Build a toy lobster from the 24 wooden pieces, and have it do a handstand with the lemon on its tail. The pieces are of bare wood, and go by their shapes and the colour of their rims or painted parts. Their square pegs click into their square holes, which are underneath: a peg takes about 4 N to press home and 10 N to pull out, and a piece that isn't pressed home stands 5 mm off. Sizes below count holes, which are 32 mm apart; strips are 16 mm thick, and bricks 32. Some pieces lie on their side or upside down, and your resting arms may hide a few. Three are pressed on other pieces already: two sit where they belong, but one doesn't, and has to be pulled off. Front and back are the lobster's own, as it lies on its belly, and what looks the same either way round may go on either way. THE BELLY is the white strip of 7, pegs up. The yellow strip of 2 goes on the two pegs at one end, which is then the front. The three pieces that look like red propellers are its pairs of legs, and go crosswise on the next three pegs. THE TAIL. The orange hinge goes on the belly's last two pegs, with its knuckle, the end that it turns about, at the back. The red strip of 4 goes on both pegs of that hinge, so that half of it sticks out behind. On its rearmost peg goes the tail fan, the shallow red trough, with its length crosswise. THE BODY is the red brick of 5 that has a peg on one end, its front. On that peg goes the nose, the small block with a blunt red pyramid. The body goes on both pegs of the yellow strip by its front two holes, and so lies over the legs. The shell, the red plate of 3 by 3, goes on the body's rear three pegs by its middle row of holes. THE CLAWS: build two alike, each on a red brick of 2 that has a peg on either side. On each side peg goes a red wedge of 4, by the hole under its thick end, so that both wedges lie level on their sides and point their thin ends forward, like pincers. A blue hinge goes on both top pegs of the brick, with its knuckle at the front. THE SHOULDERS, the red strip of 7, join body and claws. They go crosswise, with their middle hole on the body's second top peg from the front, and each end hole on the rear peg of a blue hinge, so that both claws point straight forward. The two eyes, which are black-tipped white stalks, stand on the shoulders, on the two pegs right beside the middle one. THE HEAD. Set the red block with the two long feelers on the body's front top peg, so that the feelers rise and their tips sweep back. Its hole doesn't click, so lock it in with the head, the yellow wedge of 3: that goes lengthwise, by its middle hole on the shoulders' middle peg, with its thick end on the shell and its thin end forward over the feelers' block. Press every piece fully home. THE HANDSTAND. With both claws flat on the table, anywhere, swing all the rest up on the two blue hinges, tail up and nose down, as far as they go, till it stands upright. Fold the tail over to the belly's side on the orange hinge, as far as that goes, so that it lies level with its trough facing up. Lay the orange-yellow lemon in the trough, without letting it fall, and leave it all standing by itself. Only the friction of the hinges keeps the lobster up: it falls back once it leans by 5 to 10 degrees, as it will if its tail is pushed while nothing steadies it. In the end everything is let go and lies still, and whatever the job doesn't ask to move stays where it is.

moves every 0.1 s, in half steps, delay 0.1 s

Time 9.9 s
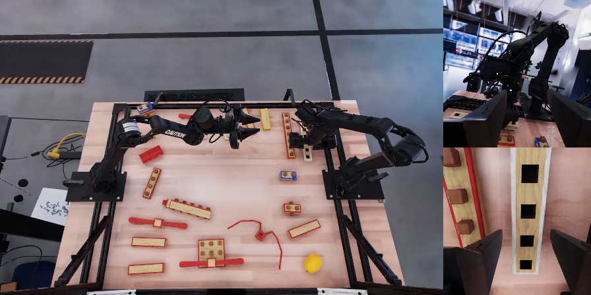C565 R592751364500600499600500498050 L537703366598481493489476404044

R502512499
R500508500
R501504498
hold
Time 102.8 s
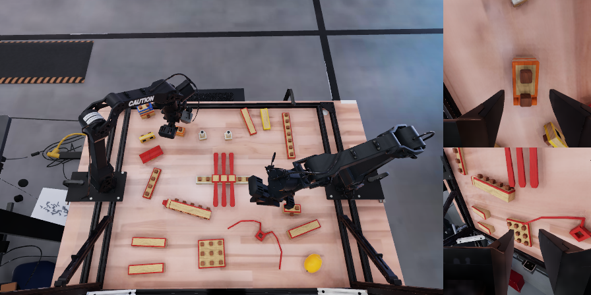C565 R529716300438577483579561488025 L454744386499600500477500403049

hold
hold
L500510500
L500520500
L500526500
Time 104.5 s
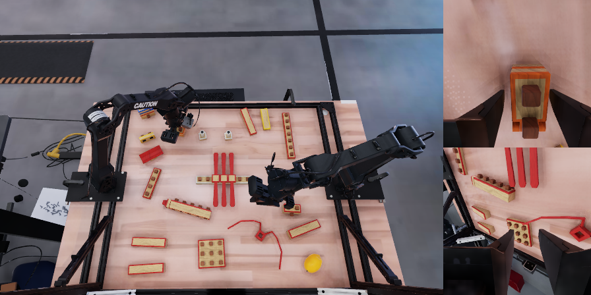C565 R529716300438577483579561488025 L454755386500600501476501403049

hold
L500502500500500500460
L502500499500500500460
L502500499500500500464
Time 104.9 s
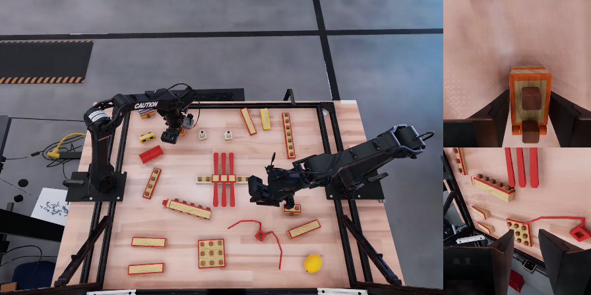C565 R529716300438577483579561488025 L454755386500600501476501403034

L500500500500500500470
L500500500500500500470
L500500500500500500470
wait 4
L501474498
L503448495
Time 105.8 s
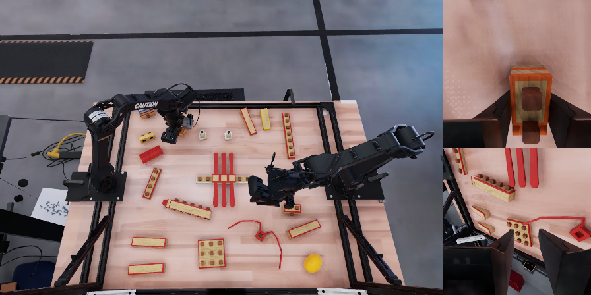C565 R529716300438577483579561488025 L454755386500600501476501403031

L514444479500496500490
L521456460500494500490
L527474452500494500490
L529486450499494498490
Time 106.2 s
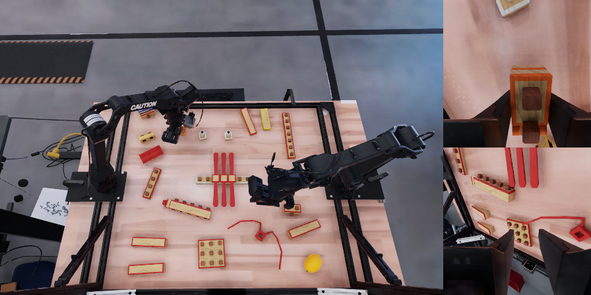C565 R529716300438577483579561488025 L457746381499600501478501402031

L529494450499492498490
L528496448498492501490
L529494450498494501490
L529492451500494500490
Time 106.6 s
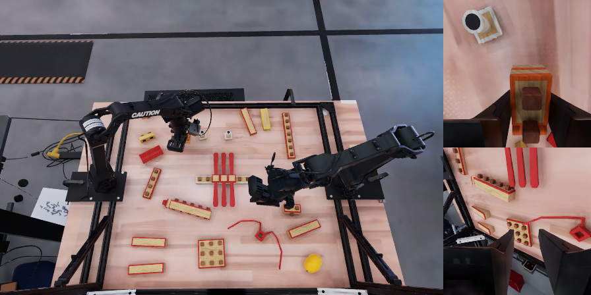C565 R529716300438577483579561488025 L463744371499600501483500401031

L529494451500494500490
L529494451500492500490
L528494448499492498490
L529494450499494498490
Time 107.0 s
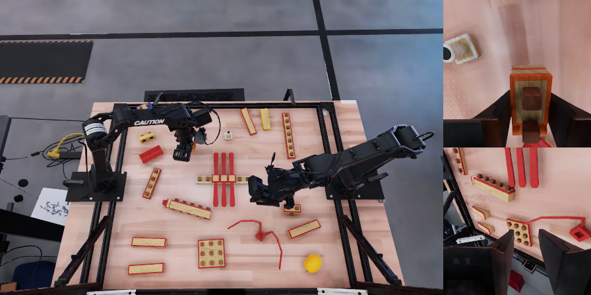C565 R529716300438577483579561488025 L469743361499600500487500401031

L529494450500494500490
L529494450500492500490
L529494450500492500490
L529494451498494501490
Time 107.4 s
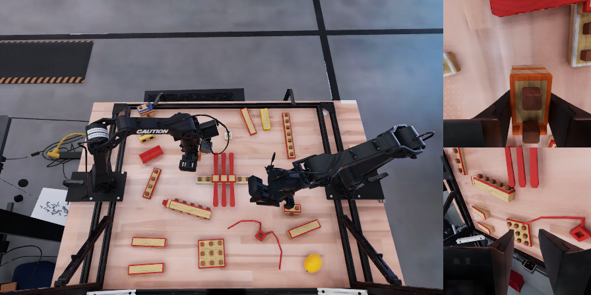C565 R529716300438577483579561488025 L474742351500600501492501400031

L525494459500494500490
L521496464
L516498470500496500490
L513498475
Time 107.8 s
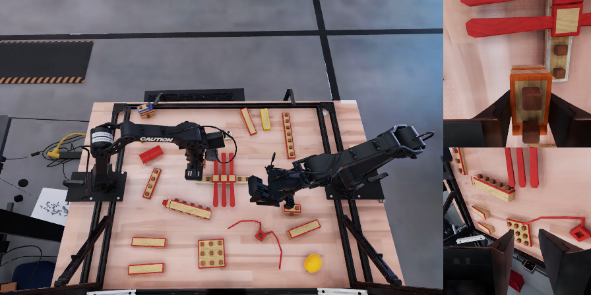C565 R529716300438577483579561488025 L479742342500600501495501400031

L512496478500496500490
L514496477
L514498477500496500490
L514498477
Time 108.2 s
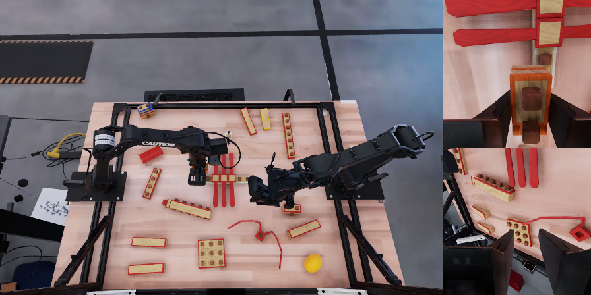C565 R529716300438577483579561488025 L482741338499600501497501400031

L512500478498496499490
L512502478
L507502488
L505506490
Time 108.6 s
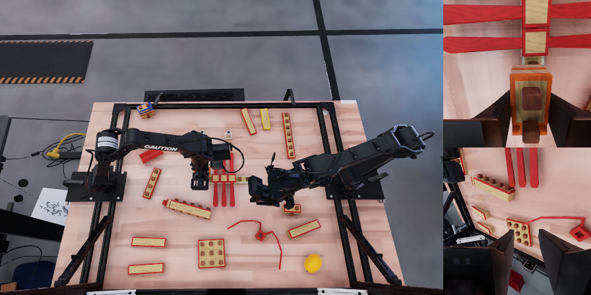C565 R529716300438577483579561488025 L484741334500600500499500400031

L506510492
L506512492
L503506495
L502506499
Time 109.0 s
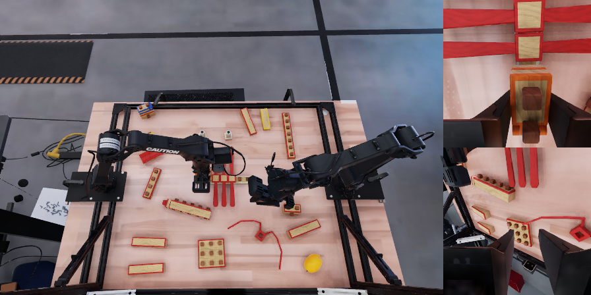C565 R529716300438577483579561488025 L485743332500600500499500400031

L499508498500498500490
L501510498
L499510498
L499510498
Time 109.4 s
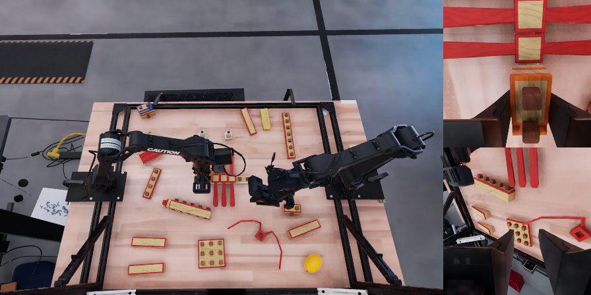C565 R529716300438577483579561488025 L485745332500600500500500400031

L500508500
hold
hold
hold
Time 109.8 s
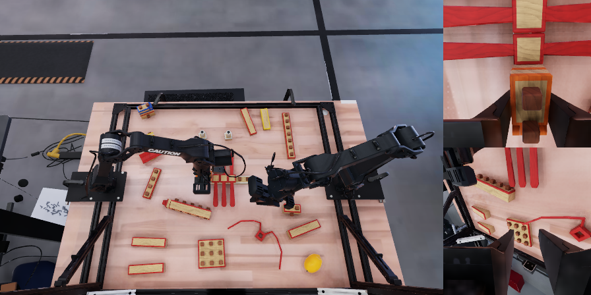C565 R529716300438577483579561488025 L485746331500600500500500400031

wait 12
L497504497502500501490
L496506495
L497508497
L500508500
L500508500
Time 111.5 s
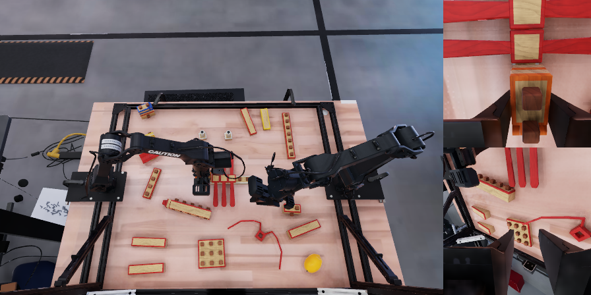C565 R529716300438577483579561488025 L484747331499600501500501400031

L500508500
L500508500
L500506500
L502508499
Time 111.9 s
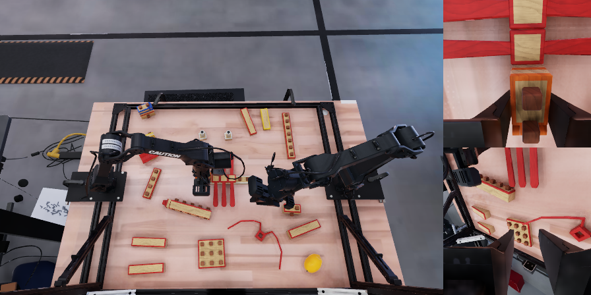C565 R529716300438577483579561488025 L484749331500600501500501400031

L502512499
L498514501
L496514501501500504490
L494516500
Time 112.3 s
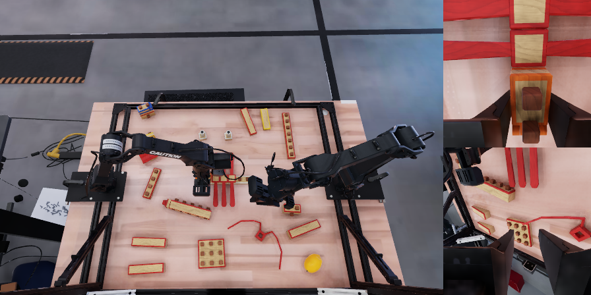C565 R529716300438577483579561488025 L485750331500600501500501400031

L494516500
L494514500499500504490
L492516500500500506490
L500500500500500500490
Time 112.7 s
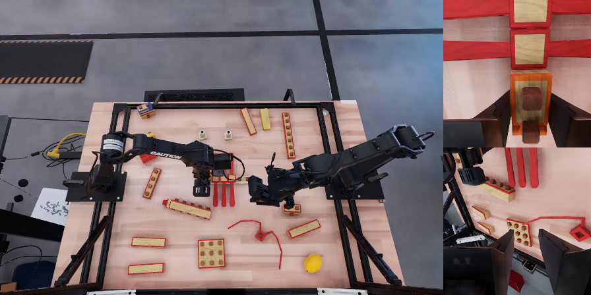C565 R529716300438577483579561488025 L484751331499600501500501400031

L500500500
L498506501
L496506499
L496506501
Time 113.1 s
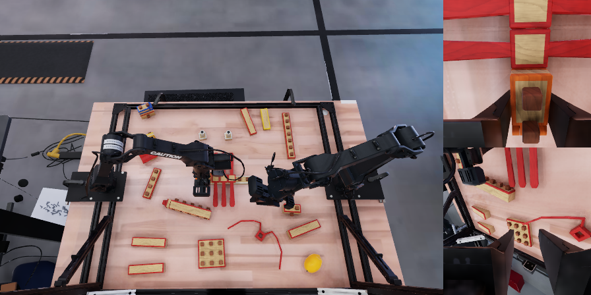C565 R529716300438577483579561488025 L484751331500600501500501400031

L498502501501500502519
L498496501501500502519
L498498501501500502517
hold
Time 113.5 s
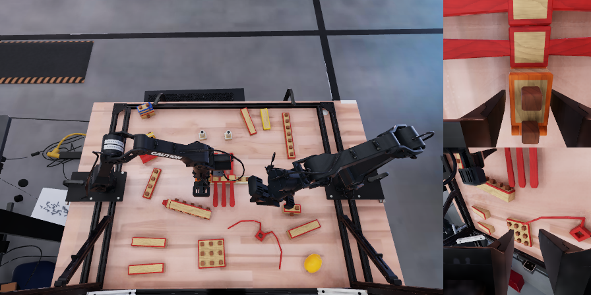C565 R529716300438577483579561488025 L484752331498600502500502400047

hold
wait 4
L496474501
L493448504500498500500
L475430514499492498500
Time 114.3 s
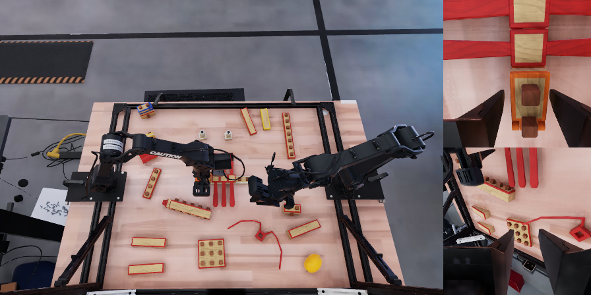C565 R529716300438577483579561488025 L484748331499600502500502400049

L456428522500488500500
L444440528500484500500
L437450527498482501500
L441464524498484501513
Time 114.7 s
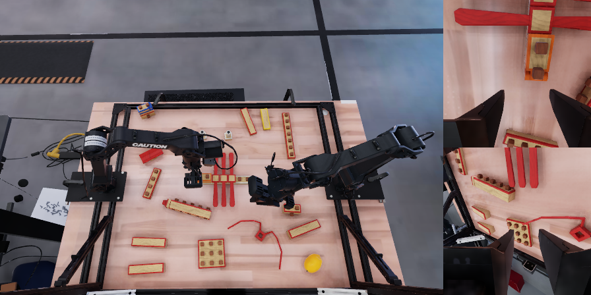C565 R529716300438577483579561488025 L475735336499600502509502400049

L448470522500486500513
L452476521500488500508
L453476523500488500500
L448482522498486501500
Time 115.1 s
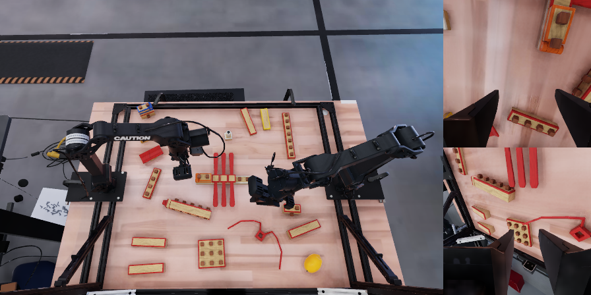C565 R529716300438577483579561488025 L465728340499600501519501402061

L449486524498486501500
L447492525500486500500
L447498525500486500500
L447506525500486500500
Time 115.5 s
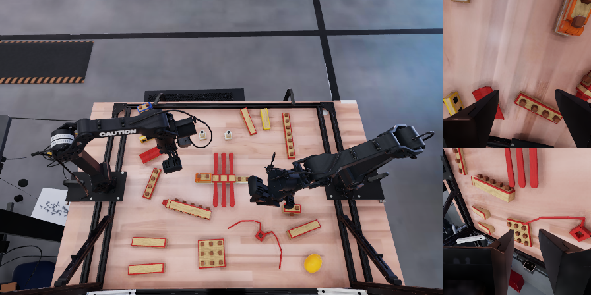C565 R529716300438577483579561488025 L455725345499600501528501404061

L449512524500486500500
L450518521498486501500
L453520523498486501500
L458518519500488500500
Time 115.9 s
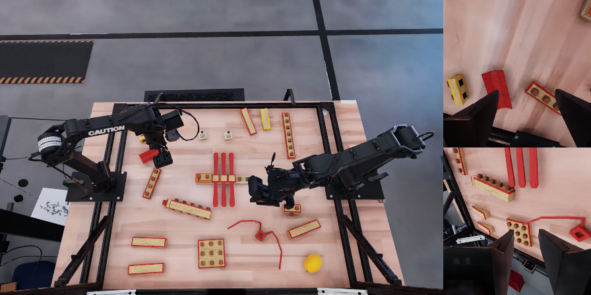C565 R529716300438577483579561488025 L445728350499600500538501407061

L465518515500490500500
L472516513500492500500
L476514511
L478512511500494500500
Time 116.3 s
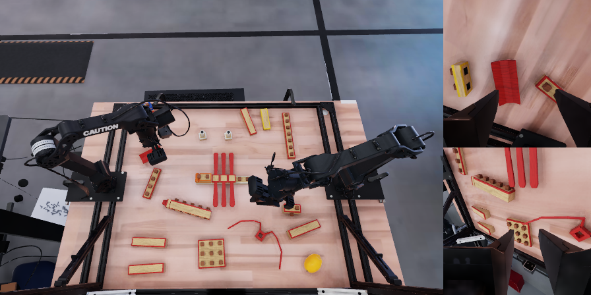C565 R529716300438577483579561488025 L438731353499600500544500410061

L478512509500494500500
L478514509500494500500
L480514510500494500500
L480516508
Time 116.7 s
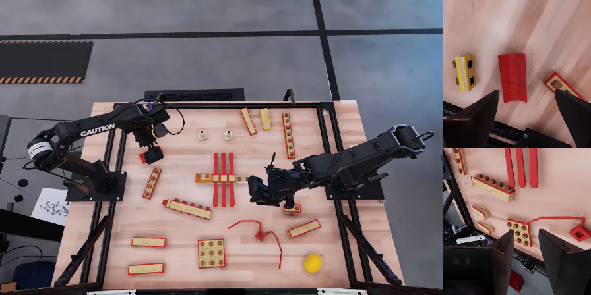C565 R529716300438577483579561488025 L434733355499600500547500412061

L481516508500496500500
L489510503
L492512502500496500500
L493514504
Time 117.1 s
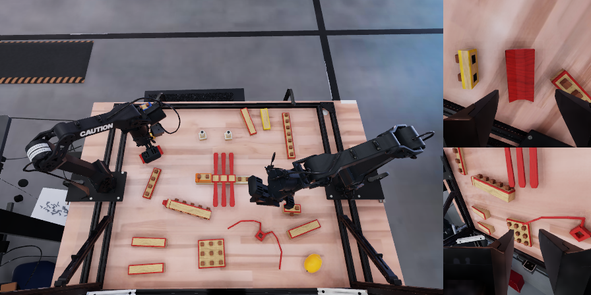C565 R529716300438577483579561488025 L431736357499600500549500413061

L490516503
L494508502
L498508501
L498508501
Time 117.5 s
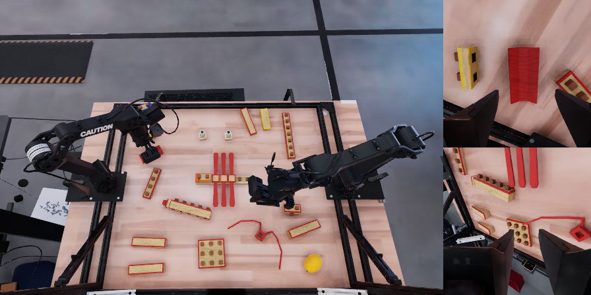C565 R529716300438577483579561488025 L430738357499600500551500414061

L498512501
L496512501
L496512501
L498506499498498501500
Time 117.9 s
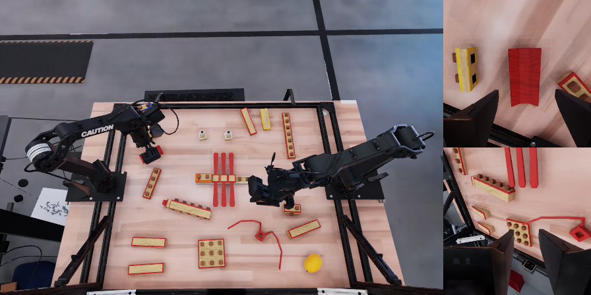C565 R529716300438577483579561488025 L430740358500600500551500414061

hold
hold
hold
hold
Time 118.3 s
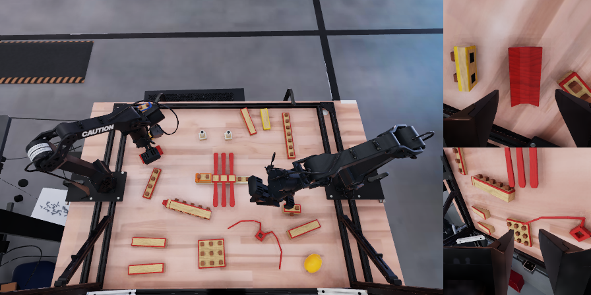C565 R529716300438577483579561488025 L429740357499600500551500414061

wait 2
L500510500
L502520501
L502526501
L502526499
L500524500
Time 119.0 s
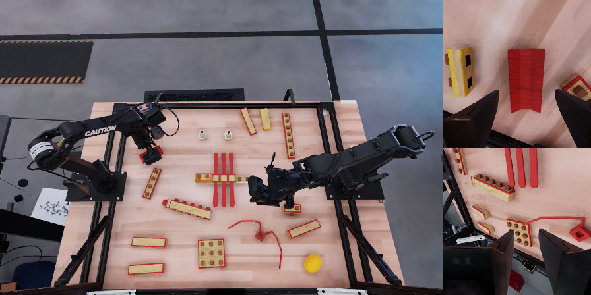C565 R529716300438577483579561488025 L430744358499600500551500414061

L500522500
L500514500
L500512500
L500512500
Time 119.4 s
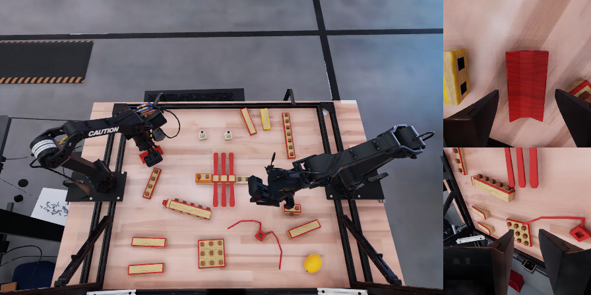C565 R529716300438577483579561488025 L430748358499600500551500414061

L500512500
L500510500
L500510500
L499510498
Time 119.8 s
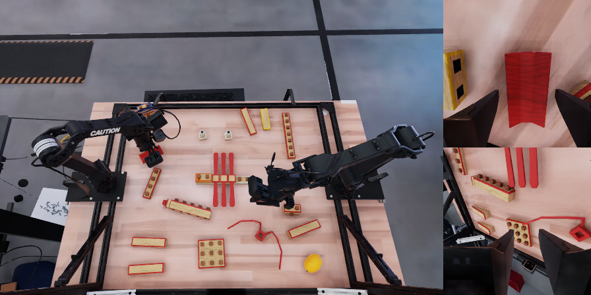C565 R529716300438577483579561488025 L430750358499600500551500414061

L500510500
L500506500
hold
L500500500502500499460
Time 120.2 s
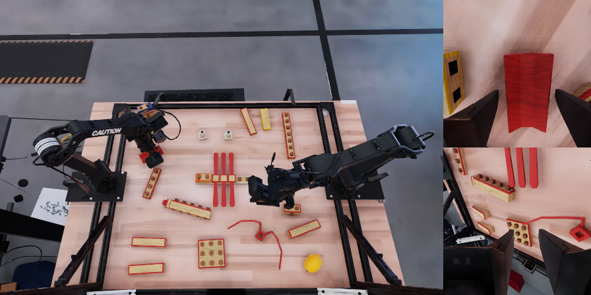C565 R529716300438577483579561488025 L430751358499600500551500414061

L500500500502500499460
L500500500500500500460
L498500501500500500460
L500500500500500500460
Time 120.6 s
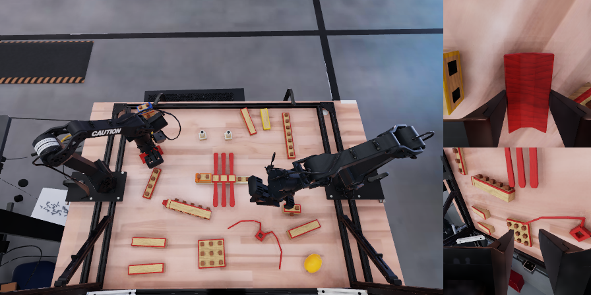C565 R529716300438577483579561488025 L430751357500600500551500414043

L499500498500500500460
hold
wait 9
R499502504502494499519 L500488500
R497502509502490501519 L500476500500502500490
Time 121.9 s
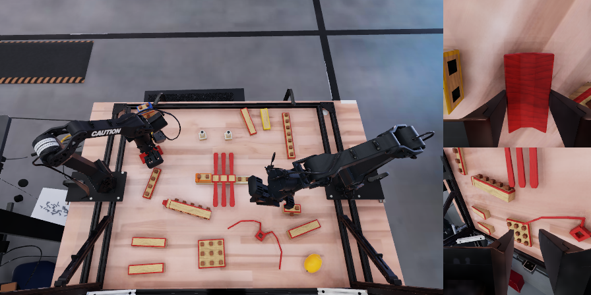C565 R529716300438577483579561489028 L430751357500600500551500414043

R493502512502488501512 L502470501
R495504510504488499500 L501470498
R496500507504490499500 L502476499500502500490
R493502512504486499500 L504478493500510500490
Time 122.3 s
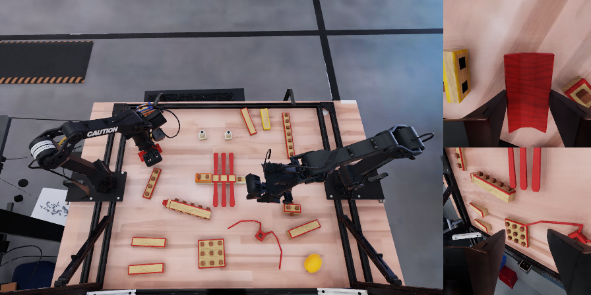C565 R528717302440577479579561496043 L430746357499600500550500414043

R491502517504482501500 L504478486500518500490
R489504520506478500500 L507476481502522499490
R492502515504482501500 L506480486500518500490
R489500518504480501500 L505488484500520500490
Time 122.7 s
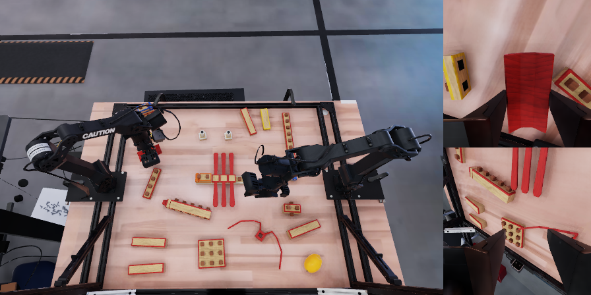C565 R526717306443578475579560508043 L431741355500600500540500408043

R488502522506476500500 L507492481500524500490
R489504524506474500500 L508496477501528502490
R489504524508474500500 L506496479500526500490
R489504524508474498500 L507494483500524500490
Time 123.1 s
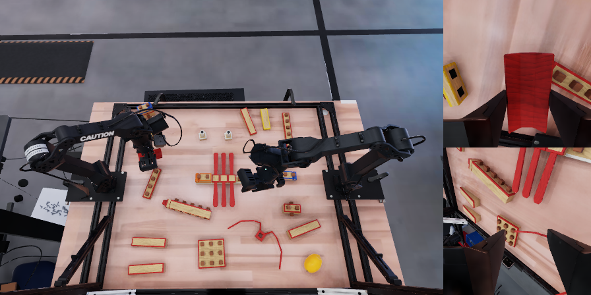C565 R524718310448579468577559522043 L432740351499600500525500403043

R489502524506474500500 L505496484500520500490
R489504524506474500500 L507496481500522500490
R487504525506474498500 L507496481500522500490
R487504525506474500500 L505496482500524500490
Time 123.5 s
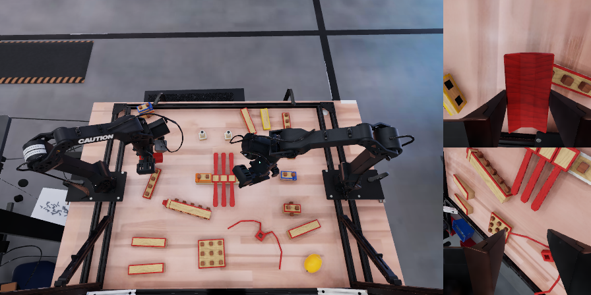C565 R522719315455581462573558538043 L433739347499600500510500400043

R489504524506474500500 L506494479500528500490
R489504524506474500500 L509494476500530500490
R491502517506480498500 L508494479500524500490
R491502517504482499500 L507498483500520500490
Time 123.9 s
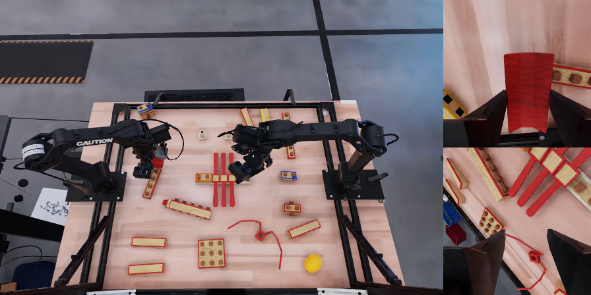C565 R520720320463583458565556552043 L435738343499600500490500400043

R491502517504482501500 L505502484500520500490
R493500512504488501500 L505502488500516500490
R495500512504488501500 L502508493500510500490
R493502512504486499500 L503512495500508500490
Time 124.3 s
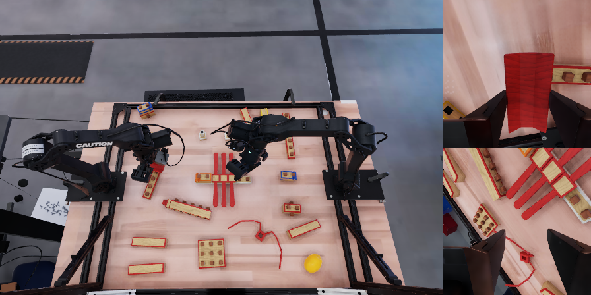C565 R518720323468584456559554560043 L436738340499600500479500402043

R493504517504486499500 L502514493500508500490
R494502514502486499500 L501512496
R493500512502488499500 L501508498
R495502512504488501500 L501506498
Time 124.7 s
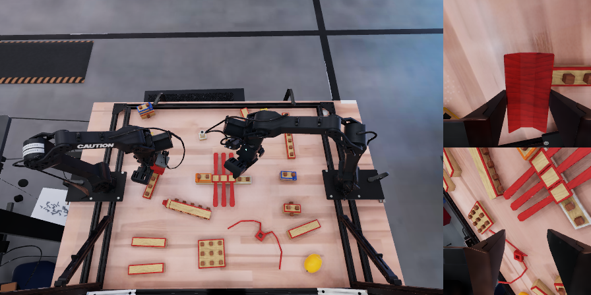C565 R517721326473585455554553566043 L436741339499600500475500403043

R495502510504490501500 L500506500500502500490
R494502508502490499500 L498506501
R494500508502492499500 L500506500
R497500509502492499500 L500506500
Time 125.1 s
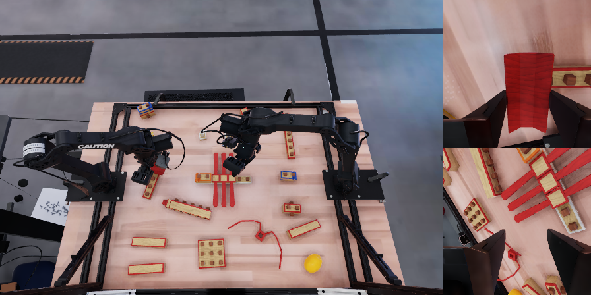C565 R516721328476586454549551571043 L436742339499600500474500403043

R496498507502492501500 L502504499
R496500507502492501500
R496502507502492499500
R497502509502492499500
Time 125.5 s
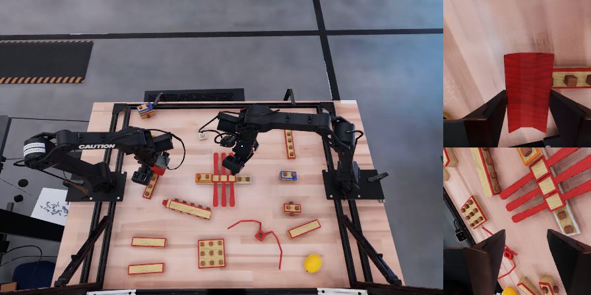C565 R515721329479586454545551574043 L436742339499600500474500403043

R497502509502490499500
R497502509502490499500
R497500509502490499500
R496500507
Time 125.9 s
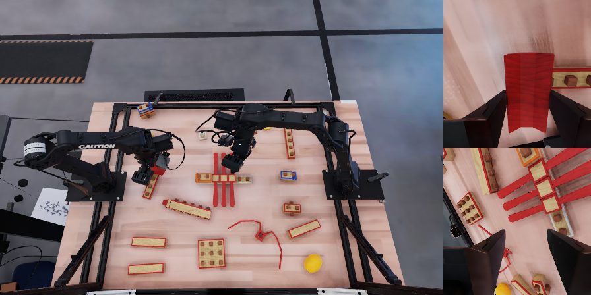C565 R515722331482587453540550577044 L436742339499600500474500403043

hold
hold
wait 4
L500504500502502501490
L500508500
